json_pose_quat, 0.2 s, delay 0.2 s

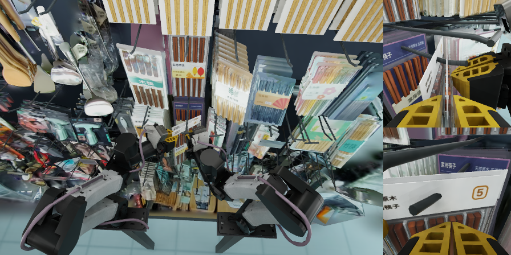R 276 -17 970, 91 40 -9, 40 -91 0, 0. L 254 43 985, 58 -81 -9, -81 -59 -1, 9. Camera -170 -27 1713, 54 1 -84, 5 -100 2
{"right": {"position": [0.276, -0.017, 0.970], "rotation": [0.138, -0.723, -0.154, -0.659], "gripper": 0.000}, "left": {"position": [0.254, 0.043, 0.985], "rotation": [0.302, 0.656, -0.341, 0.602], "gripper": 0.009}}

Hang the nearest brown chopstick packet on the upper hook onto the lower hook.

{"right": {"position": [0.277, -0.013, 0.977], "rotation": [0.137, -0.715, -0.161, -0.667]}, "left": {"position": [0.255, 0.043, 0.985], "rotation": [0.301, 0.656, -0.343, 0.602], "gripper": 0.000}}
